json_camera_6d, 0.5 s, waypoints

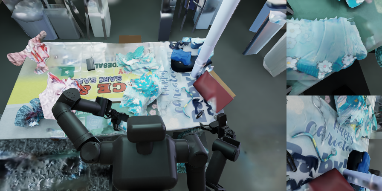R 423 158 1116, -34 -39 86, 91 -35 20, 107. L -159 228 1287, 35 57 74, -37 81 -46, 107. Camera 1241, 2 -48 -88
{"right": {"position": [0.423, 0.158, 1.116], "rotation": [-0.224, -0.849, -0.478, 0.915, -0.353, 0.197], "gripper": 0.107}, "left": {"position": [-0.159, 0.228, 1.287], "rotation": [0.861, 0.109, -0.497, -0.366, 0.811, -0.455], "gripper": 0.107}}

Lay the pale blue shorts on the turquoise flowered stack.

{"right": {"position": [0.423, 0.158, 1.116], "rotation": [-0.224, -0.849, -0.478, 0.915, -0.353, 0.197], "gripper": 0.107}, "left": {"position": [-0.157, 0.223, 1.285], "rotation": [0.858, 0.109, -0.502, -0.367, 0.815, -0.449], "gripper": 0.049}}
